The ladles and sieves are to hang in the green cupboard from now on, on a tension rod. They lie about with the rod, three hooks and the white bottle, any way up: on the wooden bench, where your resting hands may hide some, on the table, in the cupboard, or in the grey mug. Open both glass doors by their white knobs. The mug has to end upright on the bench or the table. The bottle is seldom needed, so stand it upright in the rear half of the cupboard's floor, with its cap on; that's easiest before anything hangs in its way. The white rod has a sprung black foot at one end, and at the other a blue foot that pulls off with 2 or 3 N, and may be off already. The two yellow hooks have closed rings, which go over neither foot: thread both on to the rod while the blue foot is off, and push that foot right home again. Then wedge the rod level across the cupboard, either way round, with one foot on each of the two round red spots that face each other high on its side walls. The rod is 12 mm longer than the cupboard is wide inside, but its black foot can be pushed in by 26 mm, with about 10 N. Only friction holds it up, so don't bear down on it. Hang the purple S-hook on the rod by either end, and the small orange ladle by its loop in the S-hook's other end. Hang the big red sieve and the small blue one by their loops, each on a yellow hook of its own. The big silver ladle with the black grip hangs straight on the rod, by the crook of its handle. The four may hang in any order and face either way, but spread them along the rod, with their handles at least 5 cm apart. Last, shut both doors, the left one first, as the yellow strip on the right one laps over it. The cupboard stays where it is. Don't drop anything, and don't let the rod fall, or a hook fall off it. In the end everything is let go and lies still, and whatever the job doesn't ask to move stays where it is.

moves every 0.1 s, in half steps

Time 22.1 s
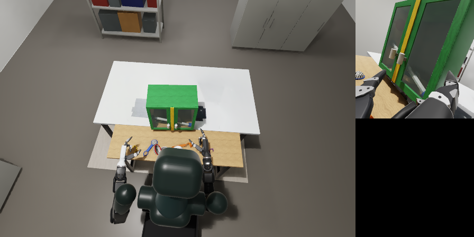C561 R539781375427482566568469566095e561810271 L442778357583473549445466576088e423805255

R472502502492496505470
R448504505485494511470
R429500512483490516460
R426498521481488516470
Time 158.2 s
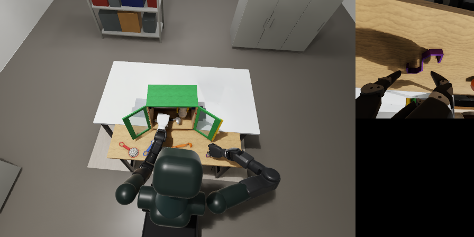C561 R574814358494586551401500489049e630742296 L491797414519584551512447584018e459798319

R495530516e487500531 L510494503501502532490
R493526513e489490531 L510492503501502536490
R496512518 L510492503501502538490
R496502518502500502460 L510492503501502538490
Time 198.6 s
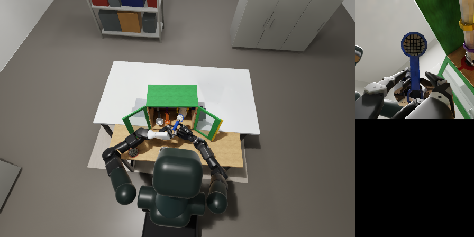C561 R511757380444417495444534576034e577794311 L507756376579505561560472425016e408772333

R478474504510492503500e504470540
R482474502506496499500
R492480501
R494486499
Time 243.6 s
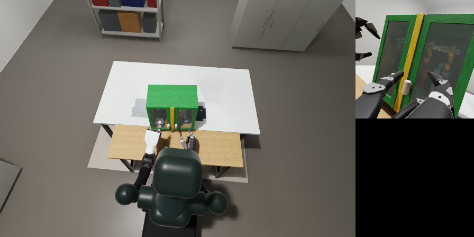C561 R519767374444475579582476551041e554810276 L482760378540525588505403526043e447810287

hold
hold
hold
hold
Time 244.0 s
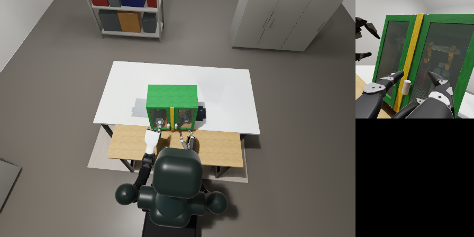C561 R519767374444475579583476551041e554810276 L482760378540525588505403526043e447810287

hold
hold
hold
hold
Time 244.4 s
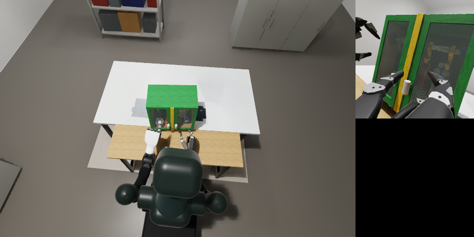C561 R519767374444475579583476551041e554810276 L482760378540525588505403526043e447810287

done
